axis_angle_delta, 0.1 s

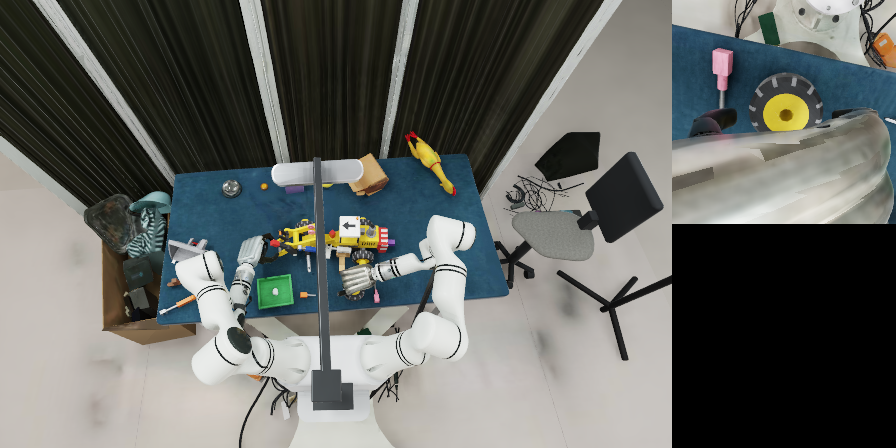R 261 -80 62, 0 0 -100, -22 98 0, 90, tips -9 67 143, -17 146 151, -18 82 83, -33 77 73, -53 77 67. L 399 182 98, 26 -74 -63, 97 20 16, 22, tips -5 94 135, 14 114 158, 19 77 104, 39 77 99, 54 76 80. Camera -154 7 1356, 45 -3 -89, -6 -100 0

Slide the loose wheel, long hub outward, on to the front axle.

right position: -0.1 0.1 -0.7; rotation: 0.46 0.79 0.41 0.1; gripper: 9.7; thumb: 0.0 0.0 0.0; index: 0.0 0.0 0.0
left position: 0.0 0.0 0.0; rotation: -0.93 -0.04 0.37 0.1; gripper: 3.0; thumb: 0.0 0.0 0.0; index: 0.0 0.0 0.0; ring: 0.0 0.0 0.0
